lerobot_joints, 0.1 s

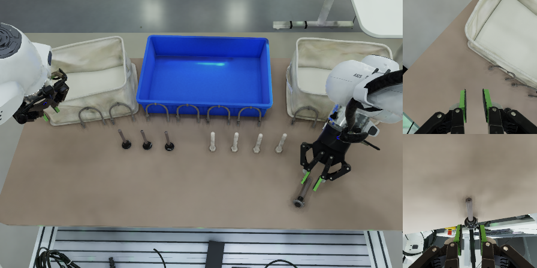R joints 58 0 -53 -136 25 98 27, 312 -270 48, -58 36 -73, -53 -85 0, 28. L joints -43 -36 31 -144 40 117 -78, 438 411 190, 26 26 -93, 71 -70 0, 27. Camera -1 0 853, 49 3 -87, 2 -100 -2
{"right_j1.pos": 58.1, "right_j2.pos": 0.1, "right_j3.pos": -53.2, "right_j4.pos": -136.5, "right_j5.pos": 25.0, "right_j6.pos": 97.5, "right_j7.pos": 26.7, "right_grip.pos": 32, "left_j1.pos": -42.7, "left_j2.pos": -36.3, "left_j3.pos": 30.7, "left_j4.pos": -144.0, "left_j5.pos": 39.7, "left_j6.pos": 116.8, "left_j7.pos": -77.9, "left_grip.pos": 31}

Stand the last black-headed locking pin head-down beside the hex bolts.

{"right_j1.pos": 58.1, "right_j2.pos": 0.9, "right_j3.pos": -53.3, "right_j4.pos": -136.6, "right_j5.pos": 25.5, "right_j6.pos": 97.8, "right_j7.pos": 25.9, "right_grip.pos": 32, "left_j1.pos": -42.7, "left_j2.pos": -36.3, "left_j3.pos": 30.7, "left_j4.pos": -144.0, "left_j5.pos": 39.7, "left_j6.pos": 116.8, "left_j7.pos": -77.9, "left_grip.pos": 31}
